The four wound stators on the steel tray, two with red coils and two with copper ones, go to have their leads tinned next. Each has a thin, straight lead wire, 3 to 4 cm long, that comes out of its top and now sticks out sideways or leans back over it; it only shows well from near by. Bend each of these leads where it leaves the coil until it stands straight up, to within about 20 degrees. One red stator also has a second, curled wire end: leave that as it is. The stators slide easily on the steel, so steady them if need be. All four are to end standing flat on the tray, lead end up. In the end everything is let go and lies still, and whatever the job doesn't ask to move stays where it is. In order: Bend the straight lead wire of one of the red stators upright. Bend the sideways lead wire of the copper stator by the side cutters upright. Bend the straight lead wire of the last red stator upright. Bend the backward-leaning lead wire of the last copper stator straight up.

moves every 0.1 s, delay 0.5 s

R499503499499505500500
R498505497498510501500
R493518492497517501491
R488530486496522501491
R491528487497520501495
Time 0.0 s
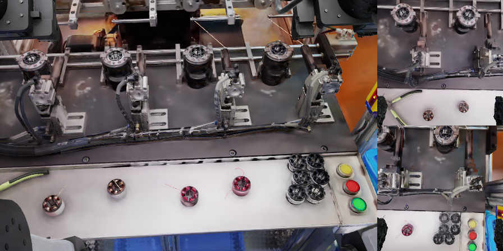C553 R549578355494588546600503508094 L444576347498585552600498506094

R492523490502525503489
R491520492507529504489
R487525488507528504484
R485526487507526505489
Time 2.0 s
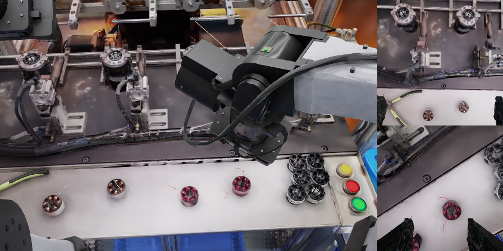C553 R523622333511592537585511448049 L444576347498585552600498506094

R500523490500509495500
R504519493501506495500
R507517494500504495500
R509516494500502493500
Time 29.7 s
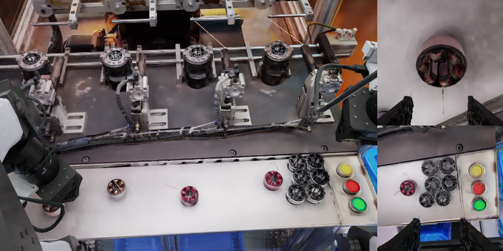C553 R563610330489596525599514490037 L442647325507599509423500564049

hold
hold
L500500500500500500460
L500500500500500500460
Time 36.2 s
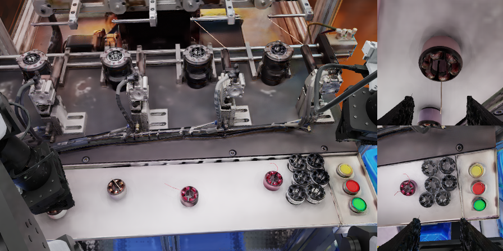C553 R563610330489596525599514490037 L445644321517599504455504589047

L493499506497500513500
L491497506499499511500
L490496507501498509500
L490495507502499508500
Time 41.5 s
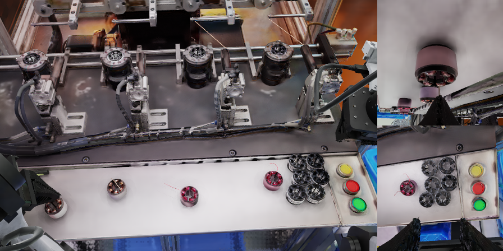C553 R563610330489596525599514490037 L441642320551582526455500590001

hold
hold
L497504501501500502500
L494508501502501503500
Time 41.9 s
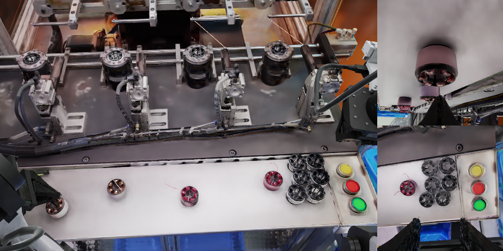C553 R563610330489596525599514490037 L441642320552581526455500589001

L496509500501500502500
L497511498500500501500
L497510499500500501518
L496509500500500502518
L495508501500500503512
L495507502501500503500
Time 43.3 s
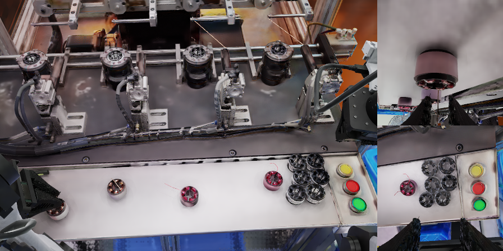C553 R563610330489596525599514490037 L441644319553580527454501589025

L505486499511525511500
L505487499511525511500
L505487499511526511500
L505488499511526511500
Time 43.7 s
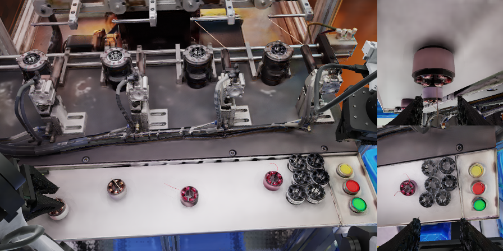C553 R563610330489596525599514490037 L442642320552581527462493592032

L505488499511526512500
L506488499511526512500
L506488500511526512500
L507489499510526511500
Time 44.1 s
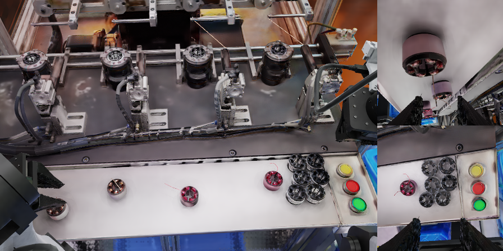C553 R563610330489596525599514490037 L444640320550582526485479597032

L508490499510526511505
L509490499510527511505
L510491500511528511500
L511491499511528510500
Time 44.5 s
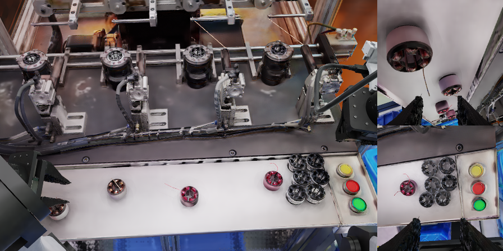C553 R563610330489596525599514490037 L447638320549584524510467594032

L511492499511527510500
L511493499510527510500
L511494498510527510500
L511495498510526509500
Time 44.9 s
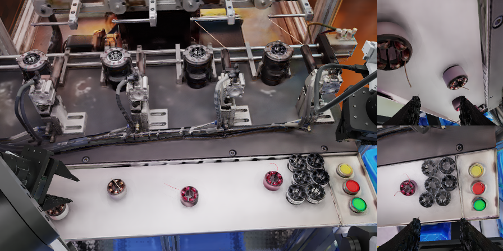C553 R563610330489596525599514490037 L451637321547586521536460584036

L511495498510526509500
L511496498510526509500
L511497499509526509500
L509498499509523508500
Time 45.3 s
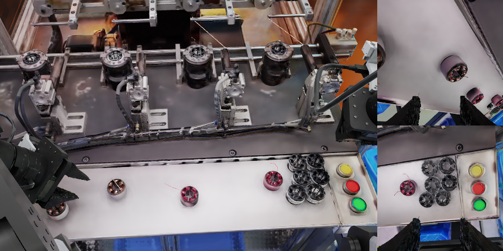C553 R563610330489596525599514490037 L455635321546587519557455569036

L507498499508519507505
L505498500508517507505
L506498501508517507500
L506499502508517507500
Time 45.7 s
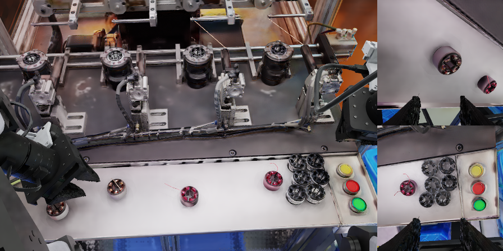C553 R563610330489596525599514490037 L460635321545588515576454545036

L504499502507515506500
L501499503506510505500
L498499504505506505500
L497499504505504504500
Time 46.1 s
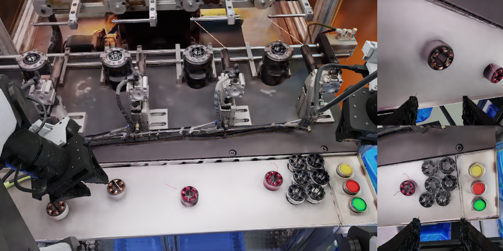C553 R563610330489596525599514490037 L463634320544589512584454531041

L497498504505503504500
L497498504505503504500
L498499504504502503500
L498499503503501502500
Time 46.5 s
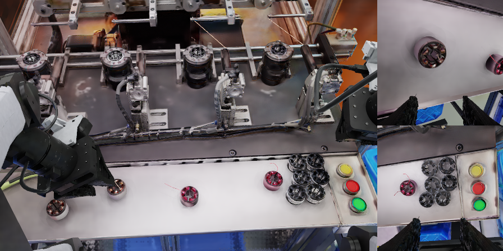C553 R563610330489596525599514490037 L465634319544589509587455519041

L499500503
hold
hold
hold
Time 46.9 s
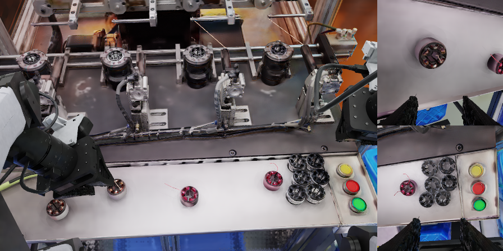C553 R563610330489596525599514490037 L464634320542590511589457516041

hold
hold
L502500500502505501500
L503501501504511503500
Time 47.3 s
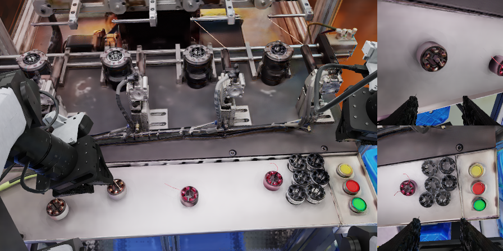C553 R563610330489596525599514490037 L464634320541591512589458514041

L507501502506517504500
L510501502507521504500
L512500503508524504500
L512500503509525504500
L512500504509525504500
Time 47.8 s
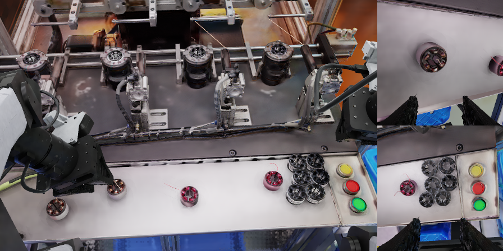C553 R563610330489596525599514490037 L464634320541591512590458512041

L512499505509525504500
L512499505509525504505
L512499506509525504505
L511499508509525504500
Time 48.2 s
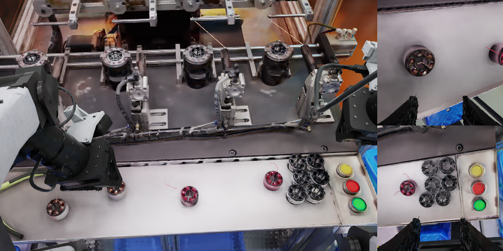C553 R563610330489596525599514490037 L468635320540591509592461489041

L511499509509525503500
L512498509509525503500
L512498510509526503500
L513497512510526502500
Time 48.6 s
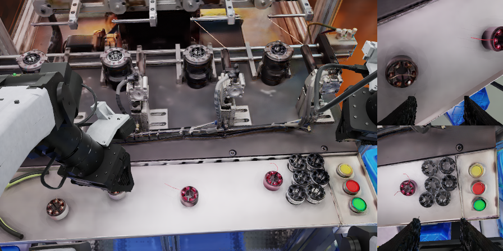C553 R563610330489596525599514490037 L473635319538592505586466462044

L512496513510526502500
L513496514510526501500
L513495514509527501500
L513496513509527501500
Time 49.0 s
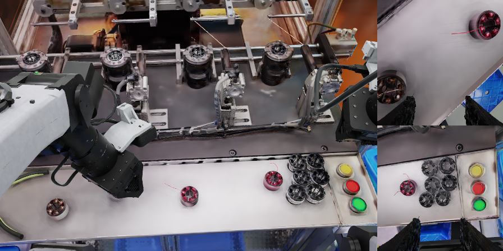C553 R563610330489596525599514490037 L477637318536593500572473436045

L513496513509527501500
L513497512509527501500
L513498512508527500500
L512498512508527500500
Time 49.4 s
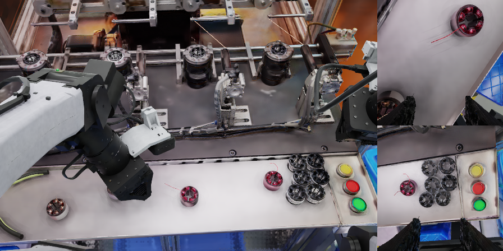C553 R563610330489596525599514490037 L481637319534594497552478418045

L512498512508527500500
L512498511508528499500
L512499511508528499500
L511500511507528499500
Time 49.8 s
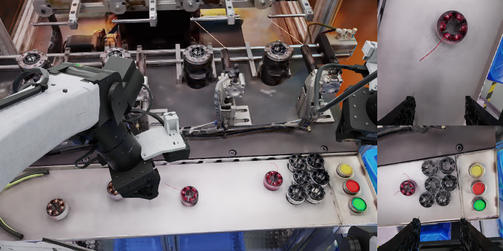C553 R563610330489596525599514490037 L484638319532595494527484405045

L511500511507528499500
L510500511507528499500
L510500510507528498500
L509501509506526498500
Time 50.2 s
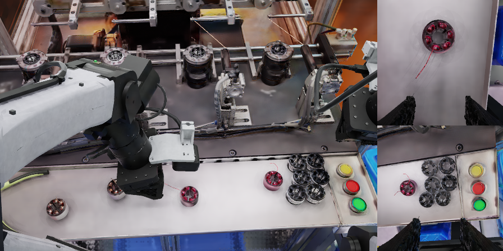C553 R563610330489596525599514490037 L486639320530595491504489401045

L508501509505524498500
L509505513505517498500
L510507517506510498500
L509506516505505498500
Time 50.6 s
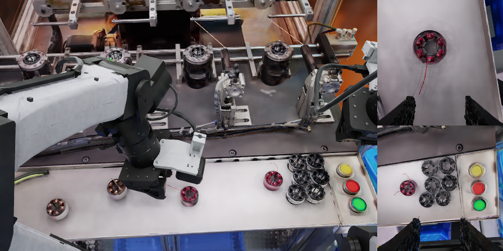C553 R563610330489596525599514490037 L489641321527595487473495404045

L506507511503503499500
L502509505500502500500
L500511500
L499513497496501502500
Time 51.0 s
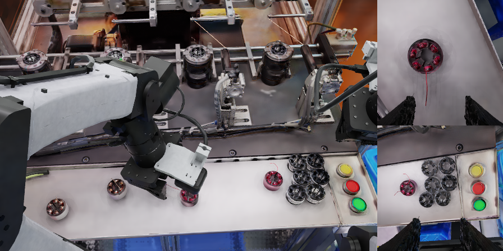C553 R563610330489596525599514490037 L490643322526595486455499411045

L497514495496500502500
L497514495496500502500
L497513494496500502500
L498510496496500502500
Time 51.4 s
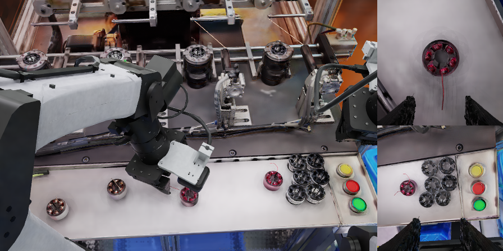C553 R563610330489596525599514490037 L492644325528596489454503412045

L498508497497500502500
L498506497497500501500
L498505497497500501500
L498505497497500501500
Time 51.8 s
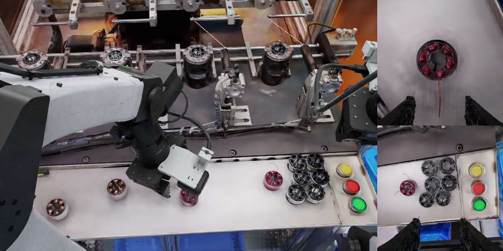C553 R563610330489596525599514490037 L491647324527596488453502412045

L498505497497500501500
L499504497497500501500
L499503498
hold
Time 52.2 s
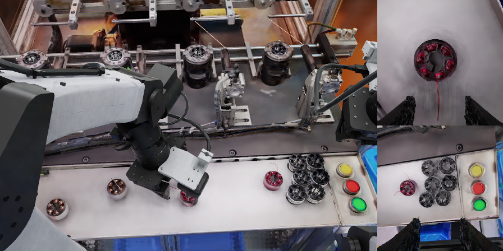C553 R563610330489596525599514490037 L491647324526596488453501412045

hold
hold
hold
L500499499500500500460
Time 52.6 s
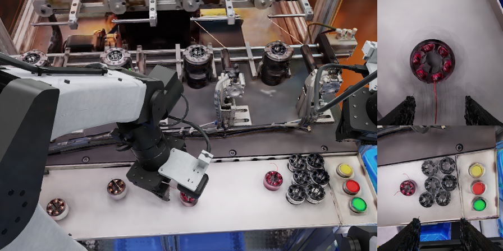C553 R563610330489596525599514490037 L491648323526596486453499412045

L500499499500500500460
L500499499500500500477
hold
hold
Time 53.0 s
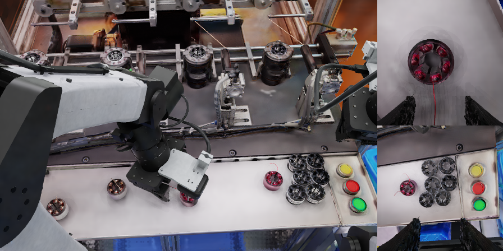C553 R563610330489596525599514490037 L491649323525596485453499412045

hold
hold
L496500500501498504500
L492500502502497509500
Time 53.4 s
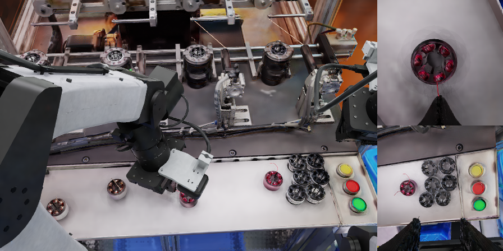C553 R563610330489596525599514490037 L491649323525596485453499412001

L489498502505496516500
L487496503508495522500
L487494503510495526500
L487493503511495527500
L487492503512495528500
L487491503512495528500
L488490503511495528500
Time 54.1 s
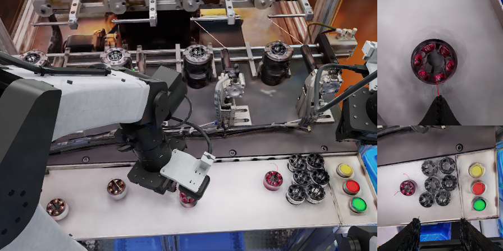C553 R563610330489596525599514490037 L491648323518598488453498412001

L488489503512495528500
L489488503512495528500
L490488503513495527500
L492489503510496522500
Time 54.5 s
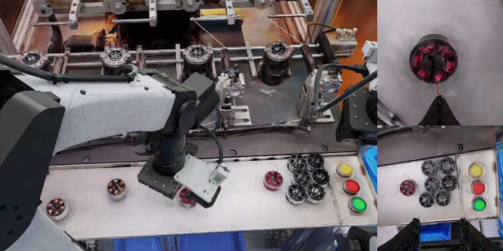C553 R563610330489596525599514490037 L490647323495600499453497412001

L495491503508498517500
L497493502506499514500
L500494502506500512500
L501494502505501511500
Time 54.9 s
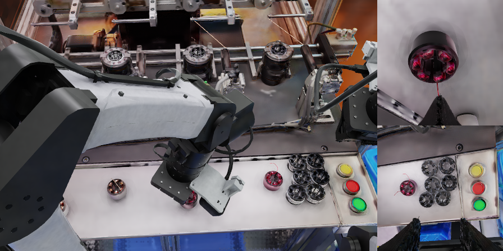C553 R563610330489596525599514490037 L491645323472596508454494411001

L501495502504500508500
L500496502503499505500
L499496503502499503500
L500496503502500503500
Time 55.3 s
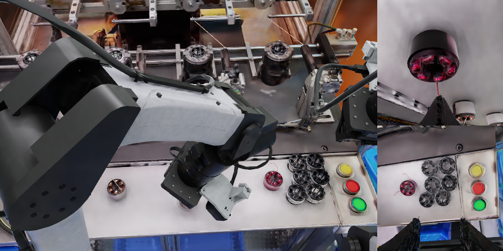C553 R563610330489596525599514490037 L491644323461591513455493411001

L499496503502500503500
L500496503502500503500
L500496503502500503500
L499496503
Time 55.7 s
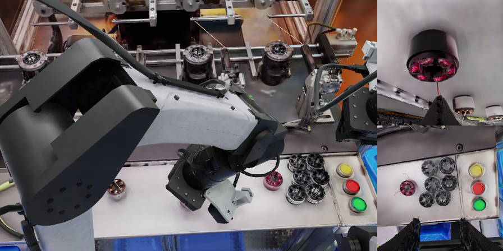C553 R563610330489596525599514490037 L491644323456588515455493411001

L499497502
L498497501
L498498501
hold
hold
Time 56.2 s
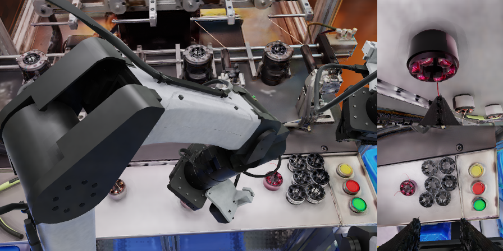C553 R563610330489596525599514490037 L492643323454588516455493411001

hold
hold
hold
L503503500500499498500
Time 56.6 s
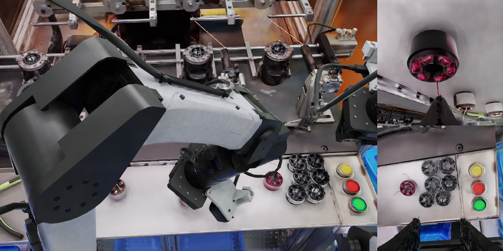C553 R563610330489596525599514490037 L491643323453587517455493411001

L506507501
L505509499
L504510498499500499500
L504509498500500499518
L504508498500500498518
L504508498500500498513
L504507499
L504507499
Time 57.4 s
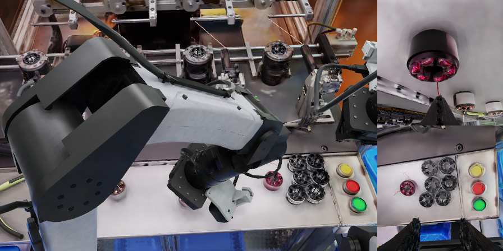C553 R563610330489596525599514490037 L491643323452586516455492411001

L503507499
L507508498497501494530
L509509497494502491530
L508507496491502486515
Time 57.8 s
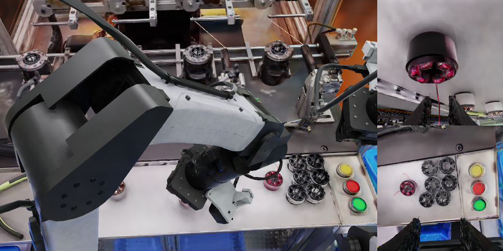C553 R563610330489596525599514490037 L491644323452586517455492411018

L506504495488503481500
L504497496488502477500
L506492498488503474500
L509492497488503473500
L509494496488504472500
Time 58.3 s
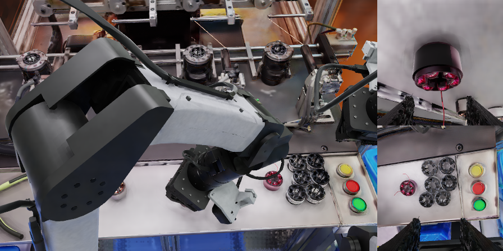C553 R563610330489596525599514490037 L494646323456589515453492412047

L510495496488504472500
L511494497489505471500
L513495499490505470500
L514495499491505469500
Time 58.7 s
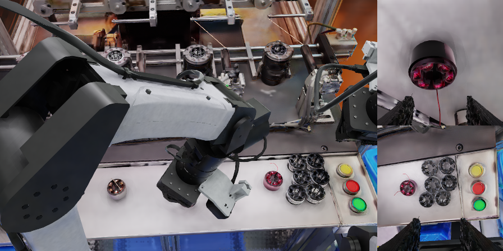C553 R563610330489596525599514490037 L492645323475597505454492412047

L512497499493504474500
L510497500495503478500
L508498501497502482500
L505498502498501484500
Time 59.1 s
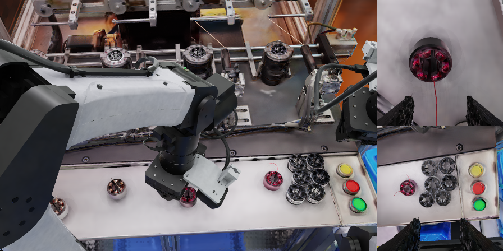C553 R563610330489596525599514490037 L491644322494600495453493412047

L505498502499500486500
L506497502500501488500
L508496501501501490500
L508495501501502491500
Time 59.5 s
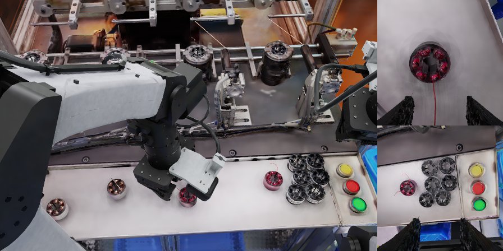C553 R563610330489596525599514490037 L491645322513598486453493412047

L508496501502501492500
L507496501502501493500
L506496501502501494500
L504496502502501496500
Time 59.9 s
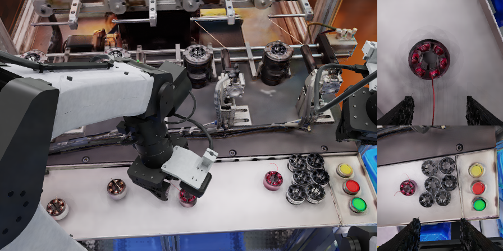C553 R563610330489596525599514490037 L490645323519597484454494411047

L502498502
hold
hold
hold
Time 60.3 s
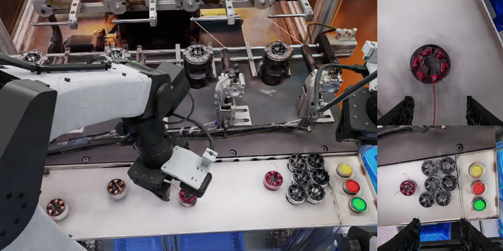C553 R563610330489596525599514490037 L491645322522596484453496412047

hold
L499500500500499500460
L499500500500499500460
L500500500500499500474
